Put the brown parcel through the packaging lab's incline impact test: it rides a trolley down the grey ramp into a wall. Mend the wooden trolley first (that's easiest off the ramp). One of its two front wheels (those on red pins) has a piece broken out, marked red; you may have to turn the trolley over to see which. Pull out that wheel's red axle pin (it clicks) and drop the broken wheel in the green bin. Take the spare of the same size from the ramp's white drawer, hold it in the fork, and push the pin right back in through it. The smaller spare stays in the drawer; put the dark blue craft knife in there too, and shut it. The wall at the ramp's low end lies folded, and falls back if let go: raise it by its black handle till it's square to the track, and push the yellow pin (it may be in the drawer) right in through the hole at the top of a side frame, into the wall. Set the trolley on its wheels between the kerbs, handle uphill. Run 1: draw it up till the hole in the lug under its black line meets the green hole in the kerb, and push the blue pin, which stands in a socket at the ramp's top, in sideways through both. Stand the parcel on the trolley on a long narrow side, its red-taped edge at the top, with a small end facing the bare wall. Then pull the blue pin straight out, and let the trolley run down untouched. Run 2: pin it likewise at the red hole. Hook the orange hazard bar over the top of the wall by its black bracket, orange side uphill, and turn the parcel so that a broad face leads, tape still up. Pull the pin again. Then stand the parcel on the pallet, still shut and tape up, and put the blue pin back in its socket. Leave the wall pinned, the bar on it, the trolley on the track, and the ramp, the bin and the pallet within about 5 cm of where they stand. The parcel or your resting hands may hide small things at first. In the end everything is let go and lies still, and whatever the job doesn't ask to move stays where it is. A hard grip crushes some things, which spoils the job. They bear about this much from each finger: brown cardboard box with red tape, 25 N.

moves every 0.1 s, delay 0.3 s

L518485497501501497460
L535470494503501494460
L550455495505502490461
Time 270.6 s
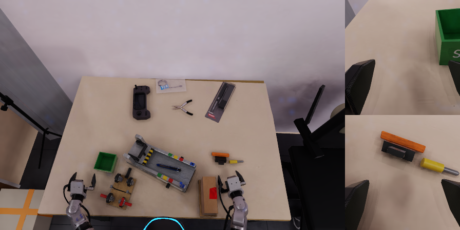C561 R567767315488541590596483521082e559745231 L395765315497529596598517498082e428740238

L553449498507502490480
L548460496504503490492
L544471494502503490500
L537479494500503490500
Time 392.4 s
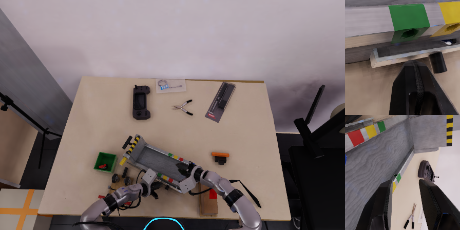C561 R508740317426553542467418546030e567707262 L489772305566567534569464437000e427723262

L502493506
L502494505
L501495504
L501496503
L501497503
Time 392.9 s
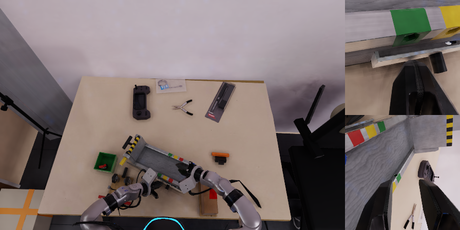C561 R508740317426553542467418546030e567707262 L489771305566567534569464437000e427723263

L500498502
hold
hold
hold
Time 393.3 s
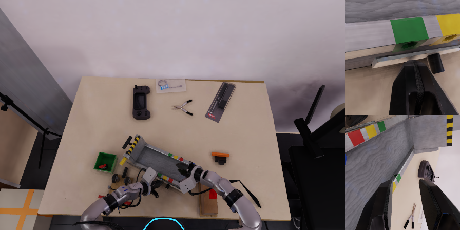C561 R508740317426553542467418546030e567707262 L490770306566566535569464438000e427723263

L500500501
L501500502
L501500502
hold
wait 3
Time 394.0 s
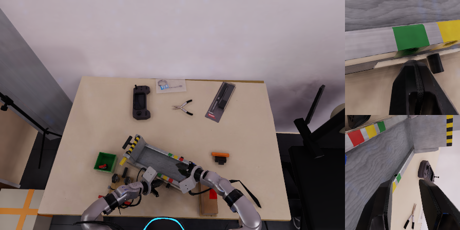C561 R508740317426553542467418546030e567707262 L490770307566566536569464438000e427723263

L490491493500502500500
L479481487501503501500
L478479482503509502524
L486485479505514503524
L490491480508518505518
L488494481510520507500
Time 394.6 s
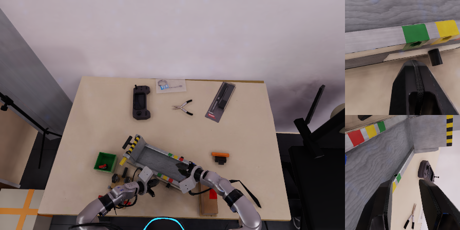C561 R508740317426553542467418546030e567707262 L485766306566566536569466436003e424719261

L488495482511521507500
L487496483511521508500
L487496483510520508500
L487496484510520508500
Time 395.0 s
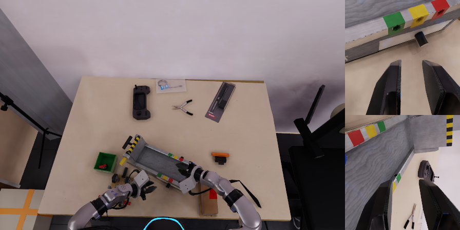C561 R508740317426553542467418546030e567707262 L481761300570565529556476420024e421713256

L486497485510520509500
L486498486510520509500
L485498488510520510500
L485498489509519511500
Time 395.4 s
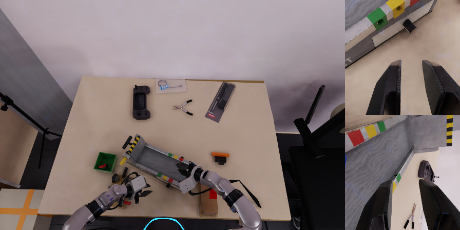C561 R508740317426553542467418546030e567707262 L477758296571567521536491407024e419708253

L484499491509519512500
L483499492509518512500
L482499494509518512500
L481500496510518513500
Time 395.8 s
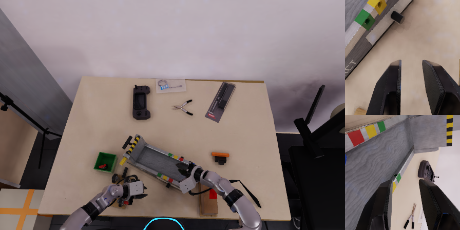C561 R508740317426553542467418546030e567707262 L473756293568572514514506401024e418705251

L481500497510518514500
L480500498510517515500
L479500498509517515500
L479500499509516515500
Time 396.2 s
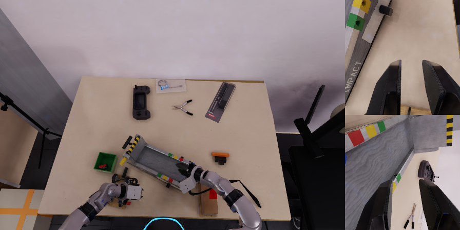C561 R508740317426553542467418546030e567707262 L468755291561579508489519402024e418703249

L479500499509516514500
L479500499509516514500
L479500499509517515500
L479500499509517515500
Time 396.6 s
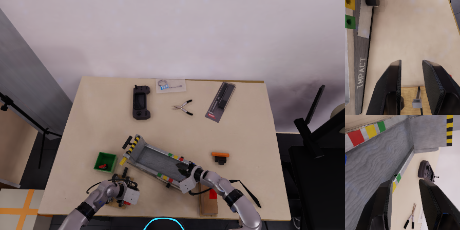C561 R508740317426553542467418546030e567707262 L463753290550586507466527410024e418701249

L480500499510516515500
L480500499510516514500
L481501499510516514500
L484501498509517513500
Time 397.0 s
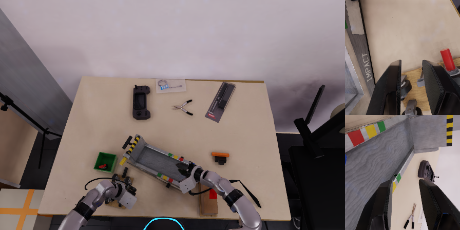C561 R508740317426553542467418546030e567707262 L458752290539592509443531424024e418699248

L485502498510517513500
L486503498510517513500
L486505498510517513500
L487505498510517513500
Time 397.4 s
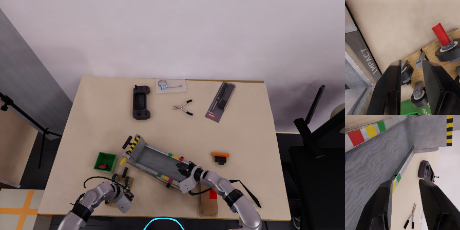C561 R508740317426553542467418546030e567707262 L453752291528595515425531442024e418697246

L489506497510516512500
L490506497510516512500
L492508497510517511500
L493508498511517511500
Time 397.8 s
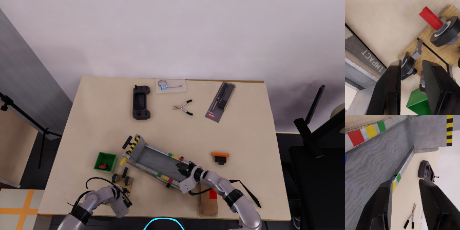C561 R508740317426553542467418546030e567707262 L450752291520595524411527464024e418695244

L493509497511517511500
L494509497511517511500
L494510497511517511500
L494510497511517511500
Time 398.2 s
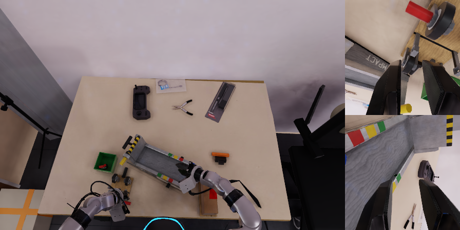C561 R508740317426553542467418546030e567707262 L449753290516593534403521488024e419692242

L494510497511517511500
L495509497511517511500
L495507497506511507500
L495505497502505504500
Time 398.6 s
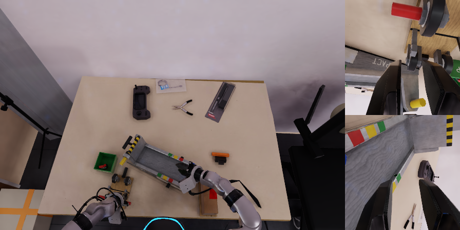C561 R508740317426553542467418546030e567707262 L449755290514589544401510512024e419690239

L495505496
L494505496
L495505496
L494505496
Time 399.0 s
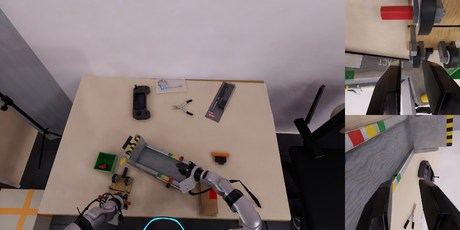C561 R508740317426553542467418546030e567707262 L449756290515585551403502525024e420688239

L496504497
L497503498
hold
hold
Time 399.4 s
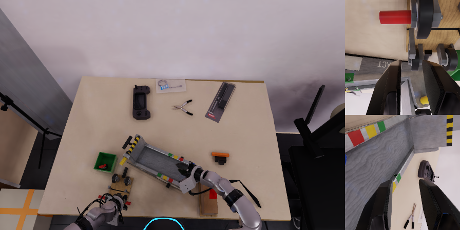C561 R508740317426553542467418546030e567707262 L448757289514586550403501525024e420688239

hold
hold
R494494495492503500492 L501511509500498500500
R489487490485505501492 L503523518500497500500
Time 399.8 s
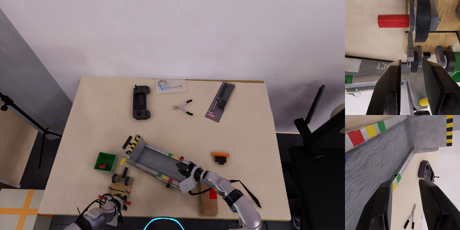C561 R508740317426553542467418546030e567707262 L447757289513586549403501524024e420689239

R484481486479508502495 L502525519
R483480484477508503500 L498518516502499503500
R484481484477508503500 L497511511502500503500
R483482484476508503500 L499508508
R483482483476507502500 L499504504
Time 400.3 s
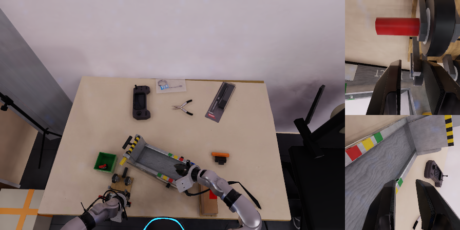C561 R505736314429559538470426560023e566704263 L449765293514586549403503522024e417698244

R483482483476508502500 L500502502
R484483483476508502500 L501500501500500500476
R484483483476508502500 L502500500500500500476
R485483483476507502500 L502499500500500500488
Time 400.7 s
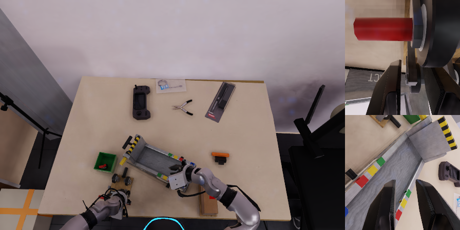C561 R499729310430565528479443579023e563700265 L448767296512586550402501522024e417702246

R486482485477508502500 L501499500500500500494
R485481485477508502500 L501499500500500500493
R485481485477508501500 L501499501500501500493
R485481485476509501500 L501487501
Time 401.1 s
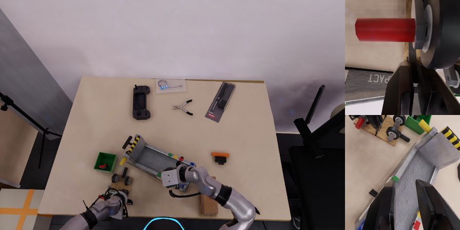C561 R493723303430569516487465593023e559695269 L448768296512586550402501522008e417702246

R486481485476509501500 L501474500
R491488490484506501500e487497506 L504466500499498494493
R496494496492503501500e494501504 L508466500499497489493
R499498499 L512470498496496483493
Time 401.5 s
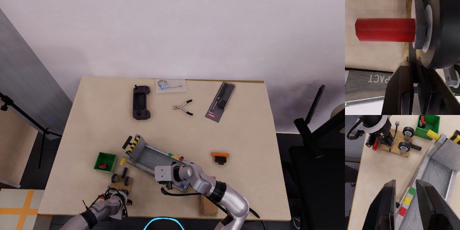C561 R487717298429570505497490599023e553691272 L448766295511587549403499522008e417701246

L514471498495495480493
L515472498494494477493
L513472499494493477493
L513471499495493477493
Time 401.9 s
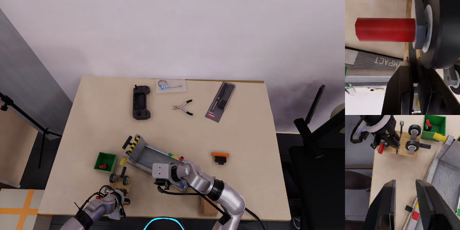C561 R486714296428569500501500600023e550690273 L450756294519587545402511519008e418693242

L514470499495493476493
L513471500494492477493
L513472500494493476493
L513474500494493477493
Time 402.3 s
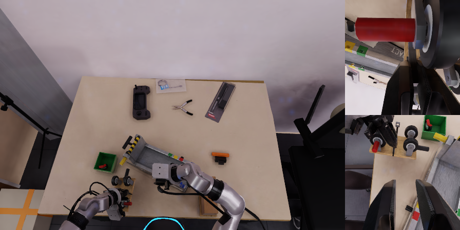C561 R486714296428569500501501600023e550690273 L454747292537585539407536509008e420689239

L512475500493492477493
L512478500492492478493
L511479501491492478493
L511482502491492478493
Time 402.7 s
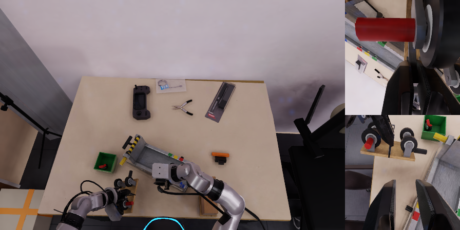C561 R486714296428569500501501600023e550690273 L458740290553578534418557497008e420687238

L510484502490492478493
L509487502490492479493
L508489502489492479493
L508493501487492480493
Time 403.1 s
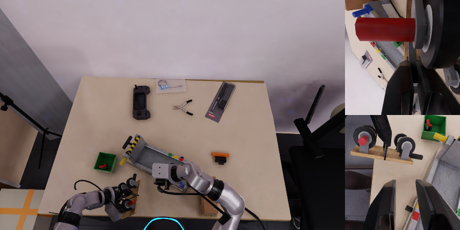C561 R486714296428569500501501600023e550690273 L461735289567569529433572482008e420688239

L507494502487492480493
L507495502486492480493
L507496503486492481493
L507496503486492481493
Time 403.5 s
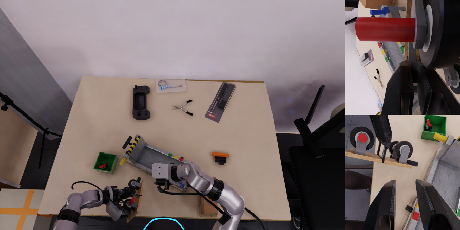C561 R486714296428569500501501600023e550690273 L463734288577558524451580465008e419691241

L506496503486492481493
L504495503491494486493
L502494504497496491493
L500493504501497496493
